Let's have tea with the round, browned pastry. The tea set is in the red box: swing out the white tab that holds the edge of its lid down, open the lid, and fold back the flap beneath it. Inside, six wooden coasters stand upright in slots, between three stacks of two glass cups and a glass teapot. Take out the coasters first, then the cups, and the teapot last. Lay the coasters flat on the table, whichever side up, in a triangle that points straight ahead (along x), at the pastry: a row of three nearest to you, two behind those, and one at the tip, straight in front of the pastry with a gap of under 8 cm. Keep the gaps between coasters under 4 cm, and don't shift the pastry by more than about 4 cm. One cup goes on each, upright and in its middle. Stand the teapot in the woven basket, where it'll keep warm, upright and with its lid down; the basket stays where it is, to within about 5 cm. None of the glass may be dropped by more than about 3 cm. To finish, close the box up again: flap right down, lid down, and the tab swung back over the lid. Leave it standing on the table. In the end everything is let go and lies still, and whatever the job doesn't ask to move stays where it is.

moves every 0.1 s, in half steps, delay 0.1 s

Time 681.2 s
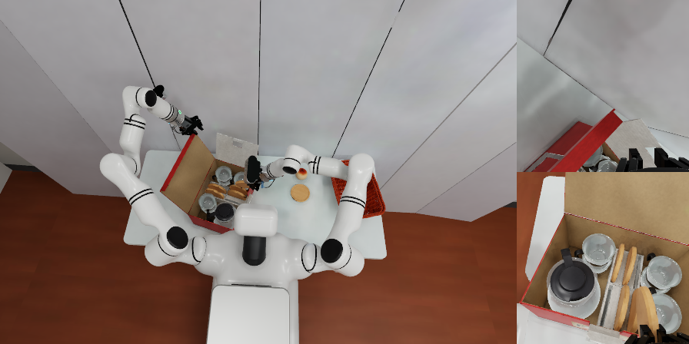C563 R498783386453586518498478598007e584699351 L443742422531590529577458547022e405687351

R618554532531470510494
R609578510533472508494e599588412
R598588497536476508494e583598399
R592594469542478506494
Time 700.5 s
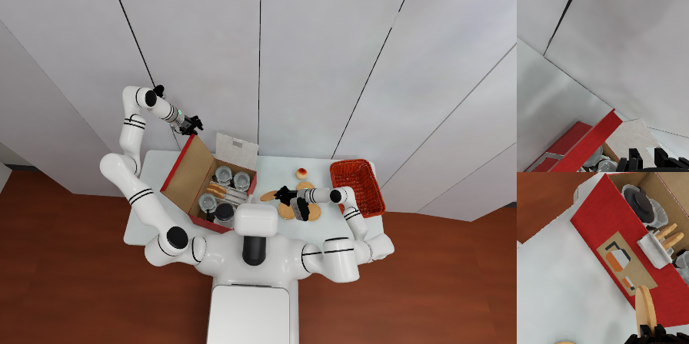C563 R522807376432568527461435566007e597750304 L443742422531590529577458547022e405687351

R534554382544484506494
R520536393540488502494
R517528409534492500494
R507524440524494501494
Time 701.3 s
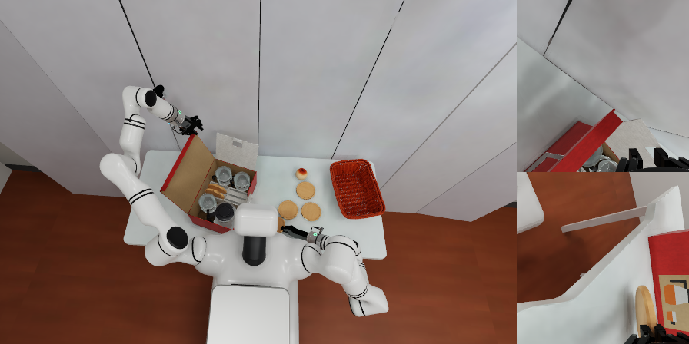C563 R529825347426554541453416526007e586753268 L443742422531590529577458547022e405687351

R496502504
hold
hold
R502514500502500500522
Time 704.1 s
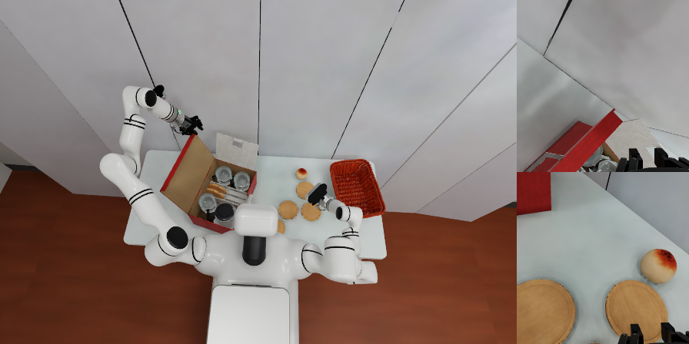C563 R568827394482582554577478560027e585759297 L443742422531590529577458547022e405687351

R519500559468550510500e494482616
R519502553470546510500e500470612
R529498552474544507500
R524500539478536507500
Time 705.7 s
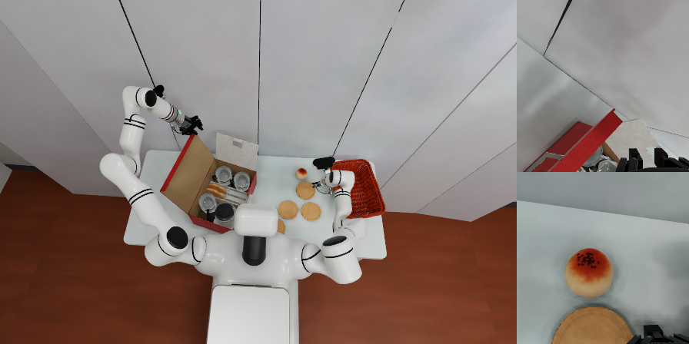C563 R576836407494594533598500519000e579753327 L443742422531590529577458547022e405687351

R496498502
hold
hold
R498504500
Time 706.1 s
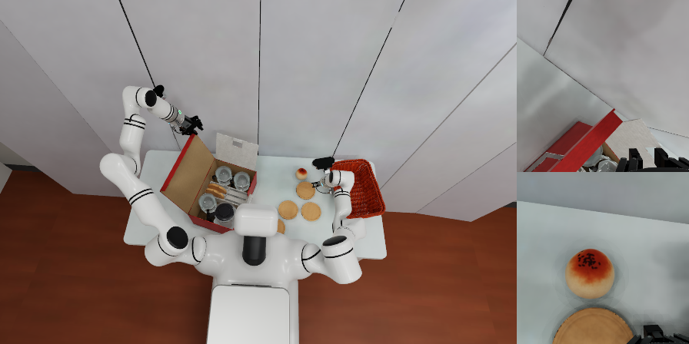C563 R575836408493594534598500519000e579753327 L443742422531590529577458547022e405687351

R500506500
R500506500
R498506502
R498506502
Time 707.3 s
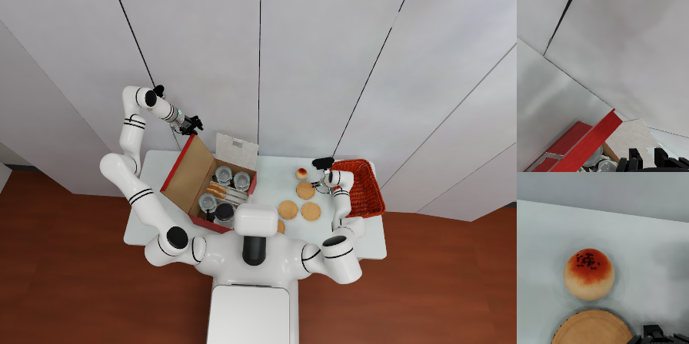C563 R575838408493594534598500519000e579752328 L443742422531590529577458547022e405687351

hold
hold
R496496494
R489496489
R481500485
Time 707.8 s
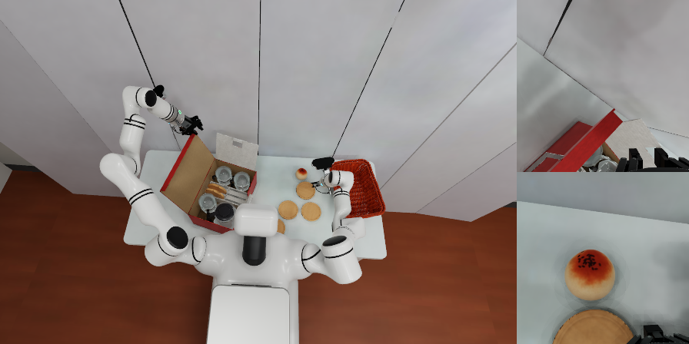C563 R575837408493594534598500519000e579753327 L443742422531590529577458547022e405687351

R477504485
R475502487
R473502487
R473502487
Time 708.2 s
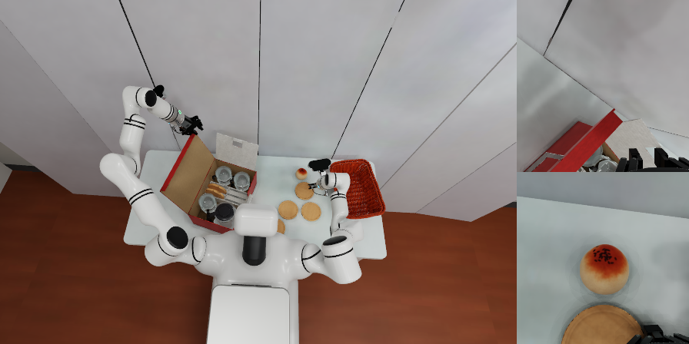C563 R571837406493594534598500519000e577755325 L443742422531590529577458547022e405687351

R475504487e505506488
R485504491e510502491
hold
R504498502
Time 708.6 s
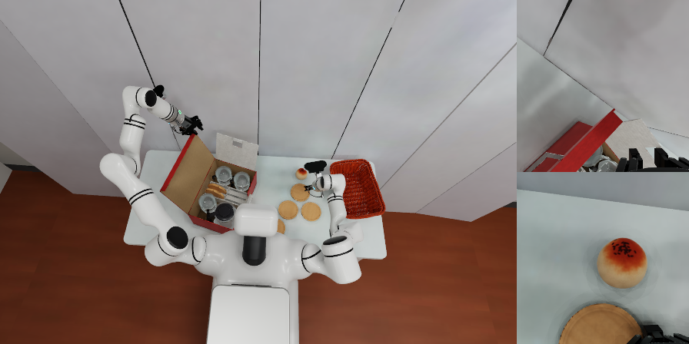C563 R566837403493594533598500519000e577756323 L443742422531590529577458547022e405687351

hold
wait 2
R510490505
R523480511
R521452511
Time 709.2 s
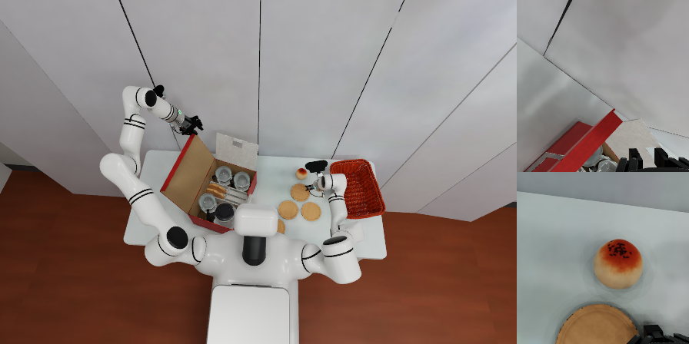C563 R568836404493594534598500519000e578755323 L443742422531590529577458547022e405687351

R510430505
R496426504502498500500
R492434500502494500500
R464448494502486502500
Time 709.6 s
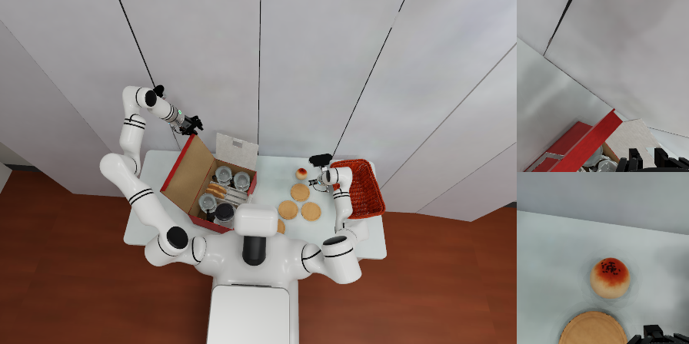C563 R569822405492594534598500521000e581753325 L443742422531590529577458547022e405687351

R439458491504478504500
R403460483506470508500
R385458478507466510500
R372458475504464508500e488500509
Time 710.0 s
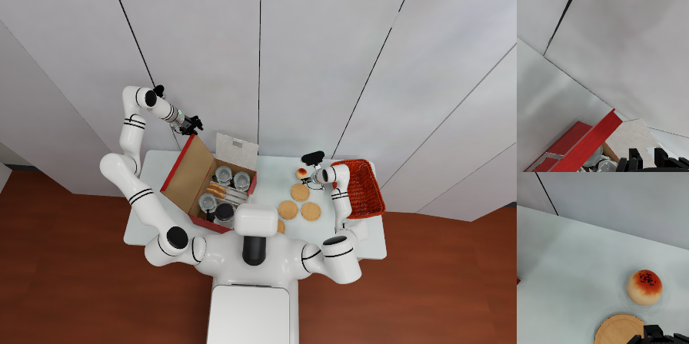C563 R555814403484592536593502536000e581753325 L443742422531590529577458547022e405687351

R371456477506466508500e485494519
R371452481508466508500
R373456479506466508500
R368456475506466508500
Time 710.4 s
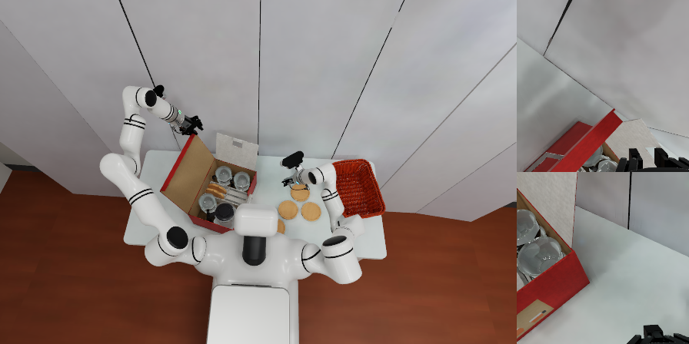C563 R530805398471589535582505557000e577753328 L443742422531590529577458547022e405687351

R366458473508466508500
R366464469509464510500e474484531
R364470467509464510500e476480533
R384480474508470508500
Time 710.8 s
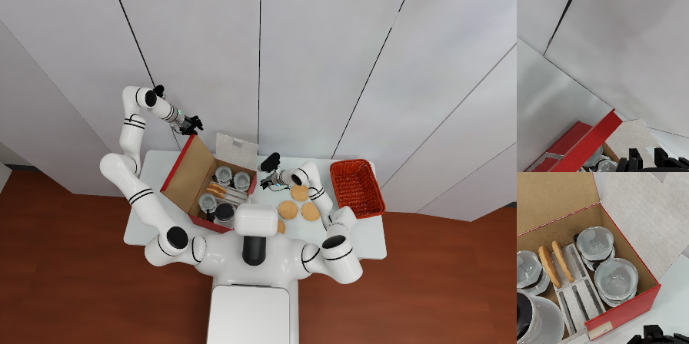C563 R500797392456585530563505578000e570751333 L443742422531590529577458547022e405687351

R394490474508474506500
R423500478506482504500
R447502485504488504500e501484518
R455508488504488504500e509480522
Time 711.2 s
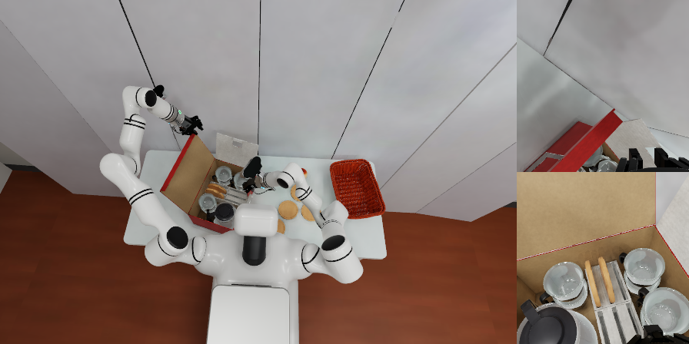C563 R483797387449582527552504586000e564749336 L443742422531590529577458547022e405687351

R454508493506486504500
R429520486506480504500
R405532477506474506500
R411532479506478508500e469486516
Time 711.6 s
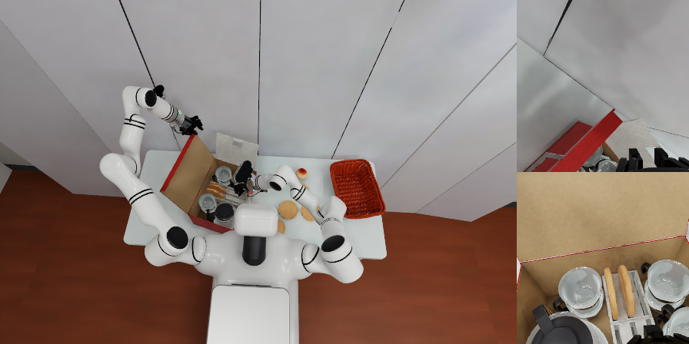C563 R471802385444580523539501592000e562747339 L443742422531590529577458547022e405687351

R431528484504484506500e481480521
R468512500504492502500
R488500501
R496498498
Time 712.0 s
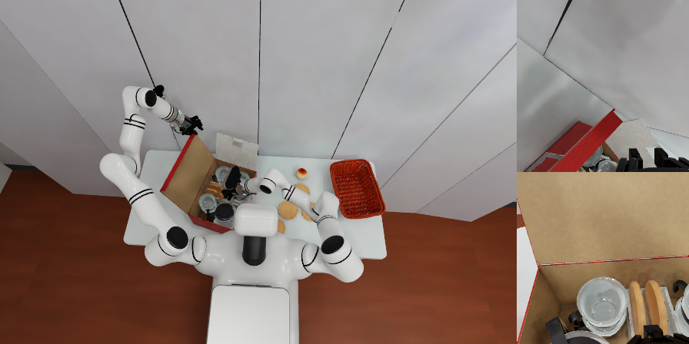C563 R462805383441578521533500594000e558745341 L443742422531590529577458547022e405687351

hold
hold
R498500498500498500520
R500500498500498500520
R500500500500500500516
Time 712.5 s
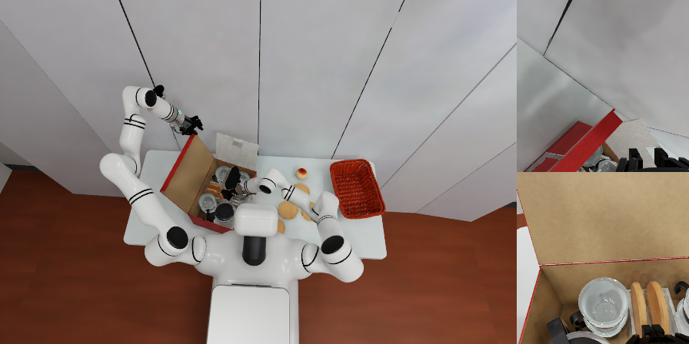C563 R462805383440578520532500595010e558745341 L443742422531590529577458547022e405687351

hold
hold
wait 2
R490510503
R482522505
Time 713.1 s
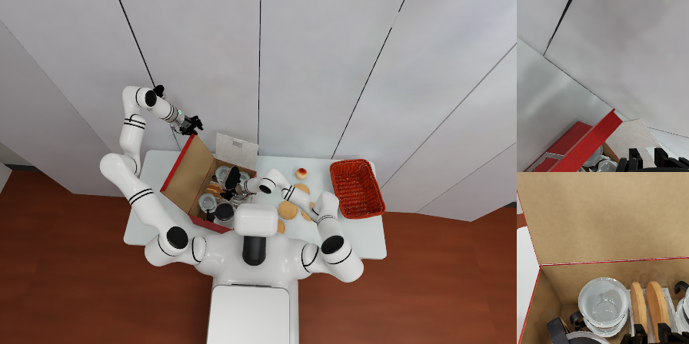C563 R462805383440578521533500595020e558745341 L443742422531590529577458547022e405687351

R476528503
R474530503e483482515
R476528503e485478519
R481520513
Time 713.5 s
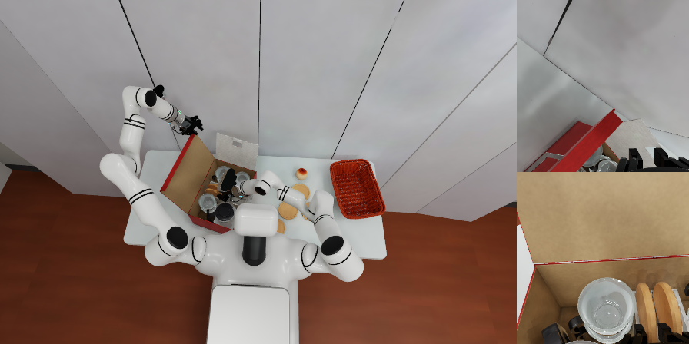C563 R457811383440578520532500595020e554744342 L443742422531590529577458547022e405687351

R490510509
R494504498
hold
hold
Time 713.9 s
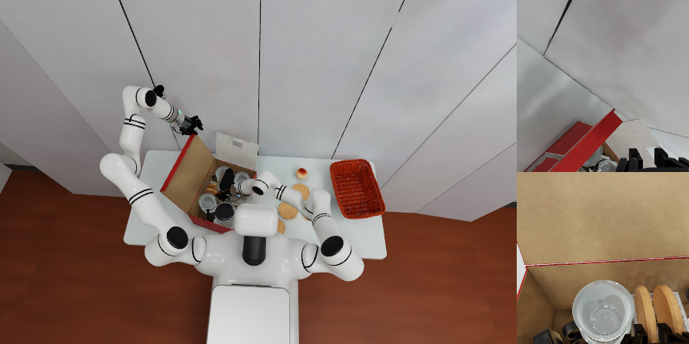C563 R456813385440578521532500595020e552743343 L443742422531590529577458547022e405687351

hold
R500500500500500500480
R500500500500500500480
R500500500500500500490
R500500500500500500494
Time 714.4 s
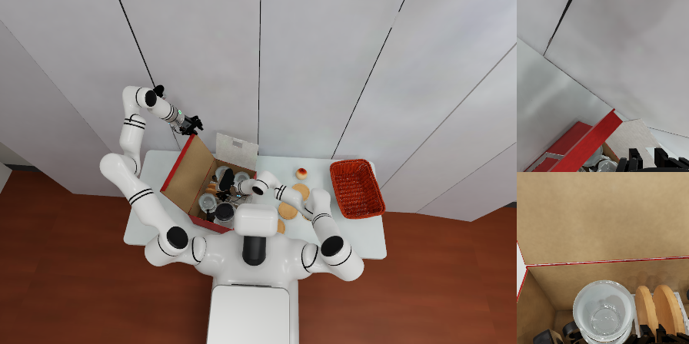C563 R455813385440578520532500595007e552743343 L443742422531590529577458547022e405687351

R500500500500500500494
R500500500500500500494
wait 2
R500474500
R500450500
R500422504
R502410502e518446539
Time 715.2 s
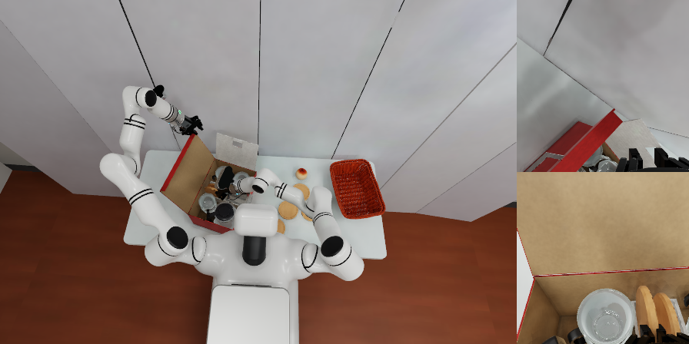C563 R455806384440578520533500595007e553740345 L443742422531590529577458547022e405687351

R506408504504498500494e522440539
R514416507506496500494
R539438514508492502494
R559456515512488503494
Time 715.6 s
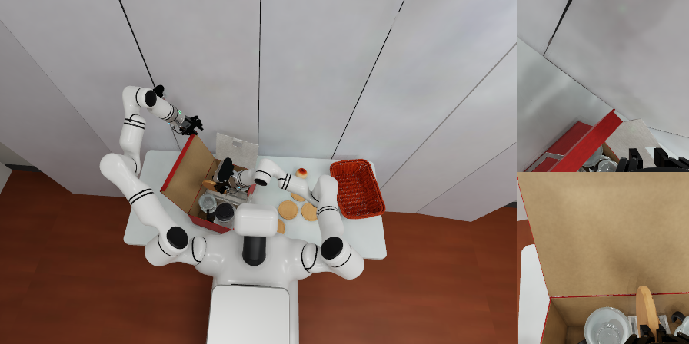C563 R457787384438576520528497596007e561731350 L443742422531590529577458547022e405687351

R599472521518486503494
R621474523522482505494
R642486526522482505494
R645496522520484503494
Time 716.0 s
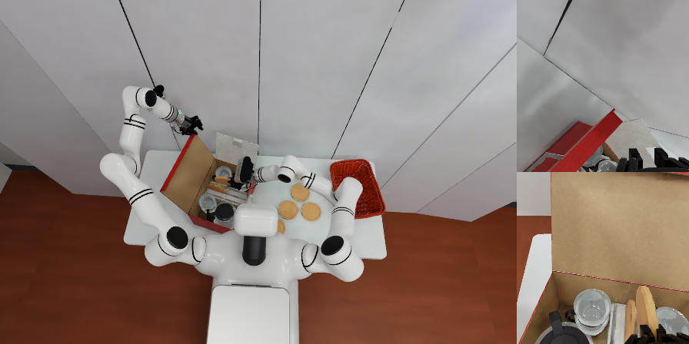C563 R478781388432570522513482597007e581731345 L443742422531590529577458547022e405687351

R647516512520486503494
R643528506522488503494
R638550490522492501494
R629560481524492499494
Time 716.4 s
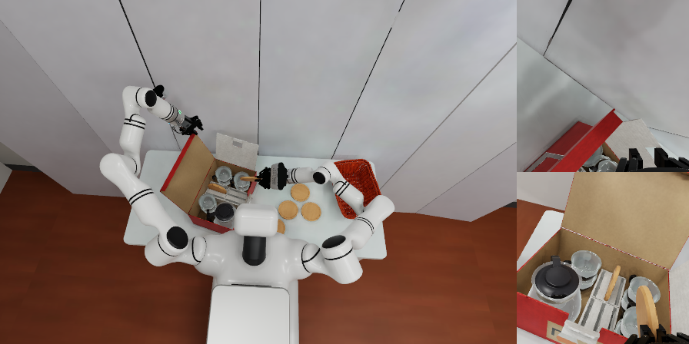C563 R502784389429565525502466594007e599733331 L443742422531590529577458547022e405687351

R618576463524494497494
R610580456526498497494
R601584438528500492494
R592584433530504492494
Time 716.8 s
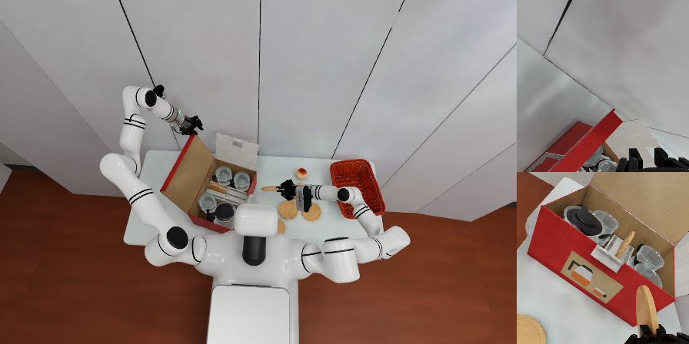C563 R525799383429561535493445583007e607740306 L443742422531590529577458547022e405687351

R584576417531506488494
R581572407531510486494
R572558394533510482494
R568550388535516478494
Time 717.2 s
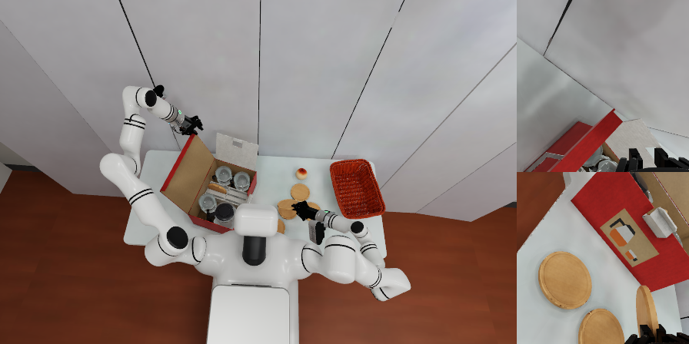C563 R545814364438557554483423562007e597745272 L443742422531590529577458547022e405687351

R548532395531516476494
R535522408525518477494
R519518441519514483494
R510526461510512491494
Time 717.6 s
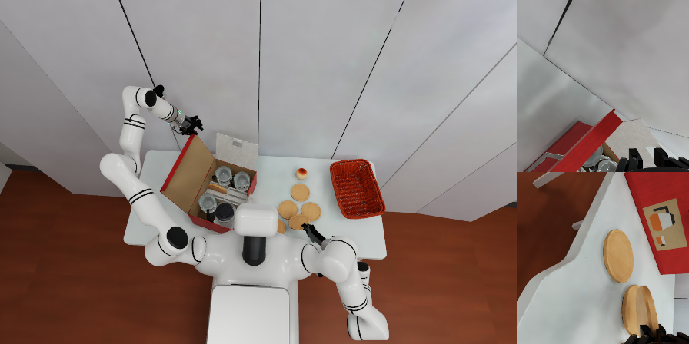C563 R553819348452554569473416547007e579744251 L443742422531590529577458547022e405687351

R501532486506506498494
R500542496
R496524504
R494502504
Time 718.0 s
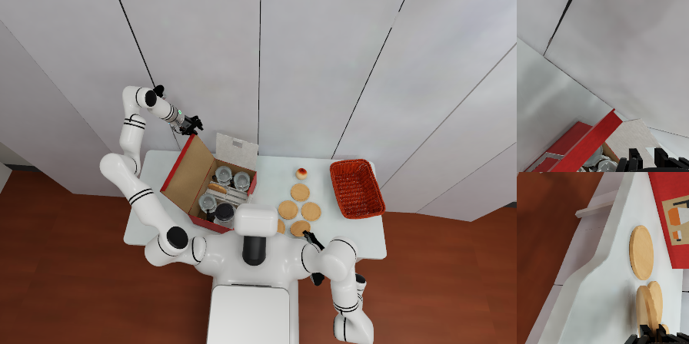C563 R554826344456553573472415545007e571746249 L443742422531590529577458547022e405687351

hold
hold
R500514498500500502522
R500528496500500502522
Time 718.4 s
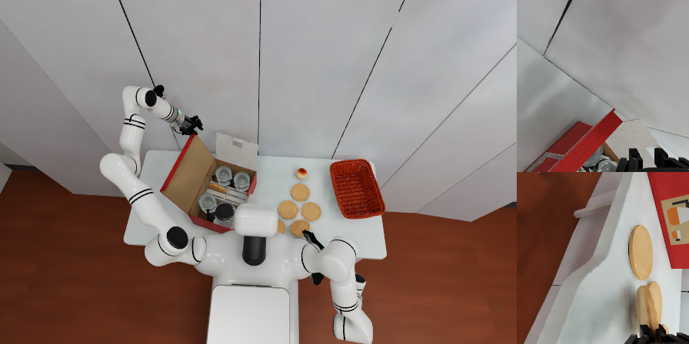C563 R554827345456553573472415545009e570747250 L443742422531590529577458547022e405687351

R507522486500500500517
R513506477
R520486465
R522472461
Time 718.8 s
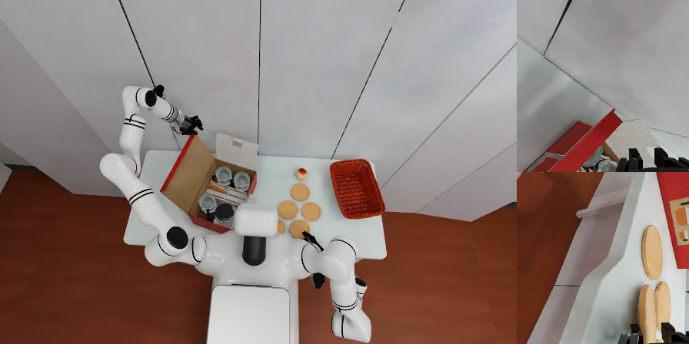C563 R556829340456553573472415545027e571747251 L443742422531590529577458547022e405687351

R513468477494500504500
R502472496492500506500
R480486529485498511500
R467502552477500517500
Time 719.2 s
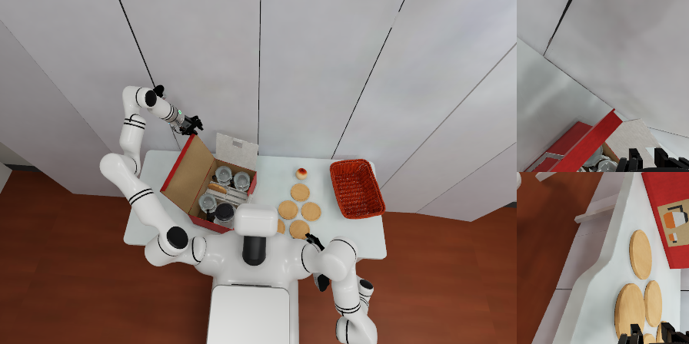C563 R557825339454554570477416549027e574744249 L443742422531590529577458547022e405687351

R449498587473498520500
R438496604467498522500
R430480616471496520500
R430474616471496518500
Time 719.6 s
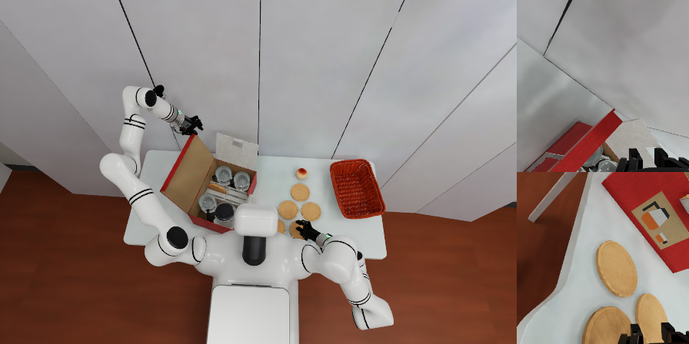C563 R545824355445560558494428569027e588747262 L443742422531590529577458547022e405687351

R420460609471496516500
R416450603471498514500
R407440589473500512500
R404434579472504510500
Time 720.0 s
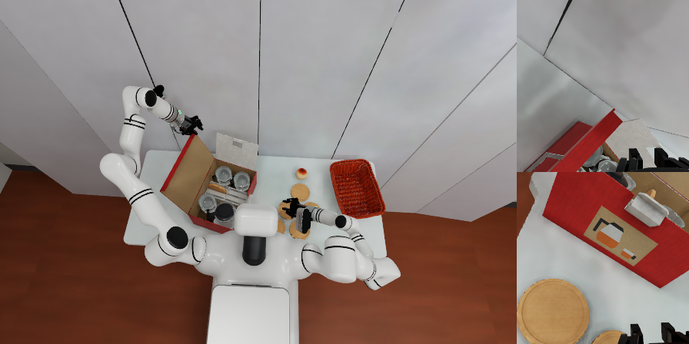C563 R527816378437566542507451587027e598750295 L443742422531590529577458547022e405687351

R393428566472506510500
R389426556472506508500
R380436539472508506500
R375446527474510505500
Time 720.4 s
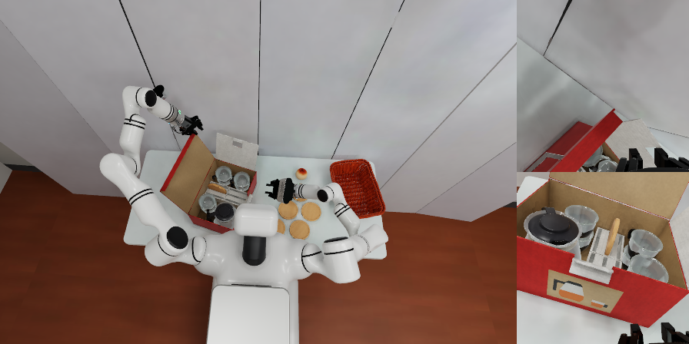C563 R509804389436569533516470594027e593750317 L443742422531590529577458547022e405687351

R364472507476510505500
R360492500476512503500
R361518486476510503500
R367528483480508505500
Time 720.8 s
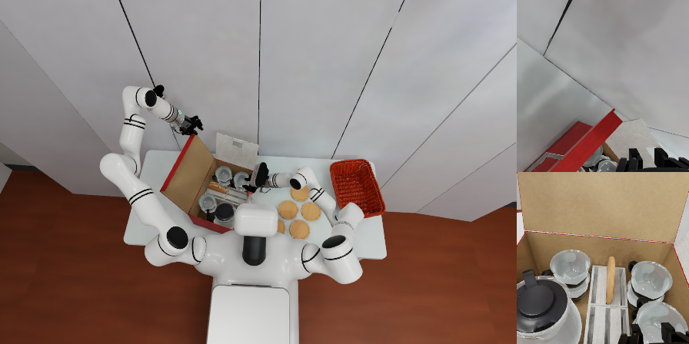C563 R484800392437573527527488595027e576748334 L443742422531590529577458547022e405687351

R397532484484506503500
R421524486488504503500e447482527
R460512494492504502500e479482521
R488498503
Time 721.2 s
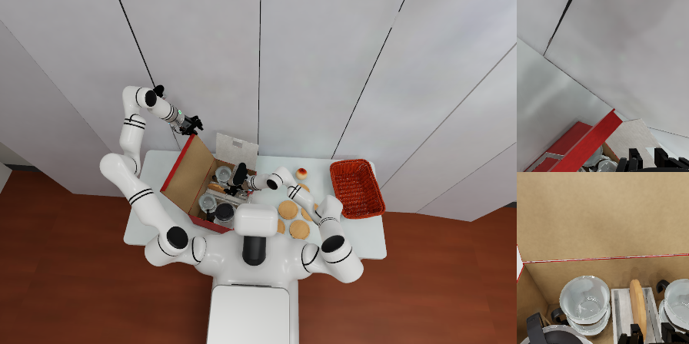C563 R465806389437574522532500595027e561747339 L443742422531590529577458547022e405687351

R502498504
hold
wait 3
R486518505500500500493
R473536512500500500493
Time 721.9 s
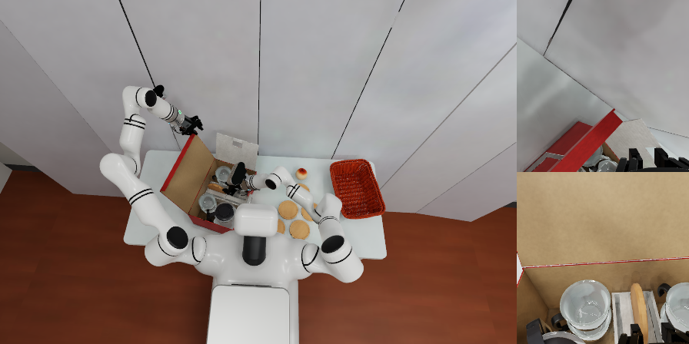C563 R464807390437574522533500594026e559746340 L443742422531590529577458547022e405687351

R464538508500498500495
R462530506e467482516
R476516501e483482515
R490500505
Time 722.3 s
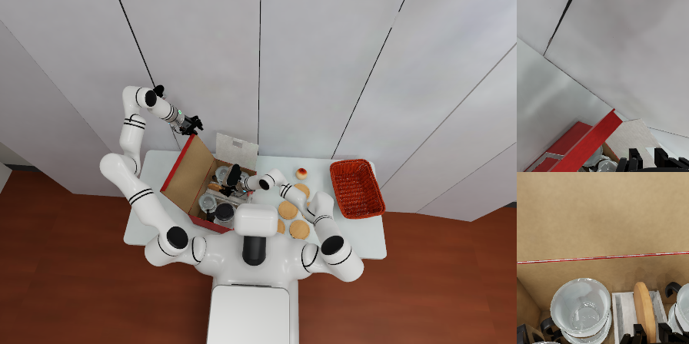C563 R458814391436574521532500595021e554745341 L443742422531590529577458547022e405687351

R498498504
hold
hold
hold
R500498500500500500479
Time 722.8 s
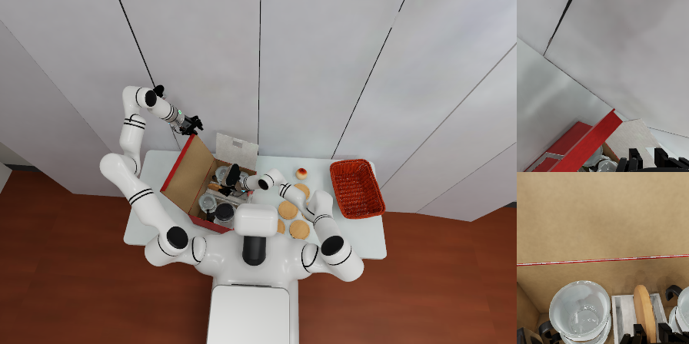C563 R458814392436574522532500595021e553744342 L443742422531590529577458547022e405687351

R500500500500500500479
R500500500500500500490
R500500502502500500494
R500500502502500500494
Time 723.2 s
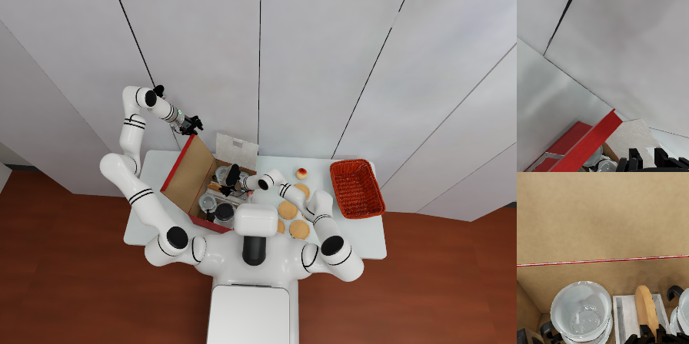C563 R458814391436574521532500595007e553744342 L443742422531590529577458547022e405687351

R500500502500500500494
hold
hold
R502476502
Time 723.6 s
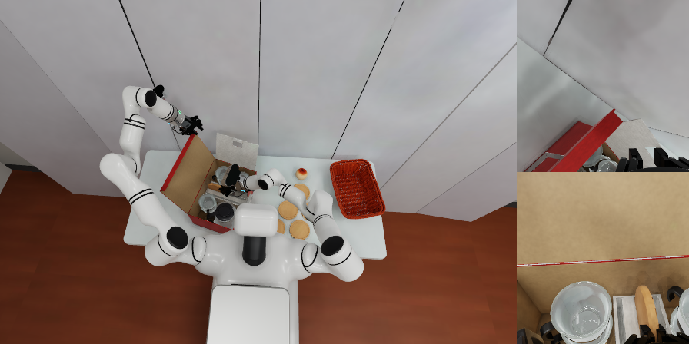C563 R458814391436574521532500595007e554744342 L443742422531590529577458547022e405687351

R502452502
R500426502
R500414502
R504410502e526448537
